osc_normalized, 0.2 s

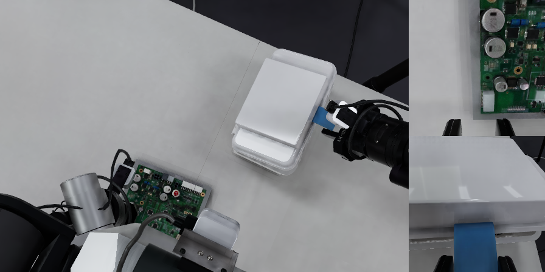R 426 -159 166, 15 64 -75, 99 -10 10, 37. L 65 201 65, 1 0 -100, 5 -100 0, 27. Camera 146 16 1166, 14 6 -99, 41 -91 0

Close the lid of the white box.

[0.000, -0.023, -0.066, 0.041, 0.005, 0.000, 0.49, 0.000, 0.000, 0.000, 0.000, 0.000, 0.000, 0.39]
